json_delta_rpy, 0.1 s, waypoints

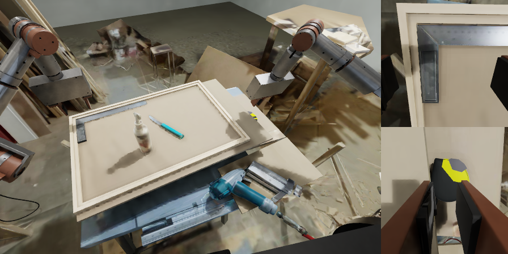R 668 -385 138, 24 10 -97, 18 -98 -6, 15. L 719 310 174, 11 4 -99, 27 -96 -1, 71. Base. Head -11 49. Camera 154 -13 632, 65 -12 -75, -18 -98 0

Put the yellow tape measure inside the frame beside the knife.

{"right": {"position": {"x": -7.8, "y": -5.1, "z": -11.0}, "rotation": {"roll": 4.7, "pitch": -4.0, "yaw": 10.8}, "grip": 0.00}, "left": {"position": {"x": 0.3, "y": 0.0, "z": 0.2}, "rotation": {"roll": -0.6, "pitch": 0.2, "yaw": -0.4}, "grip": 1.00}, "head": {"pan": 0.4, "tilt": -0.7}}
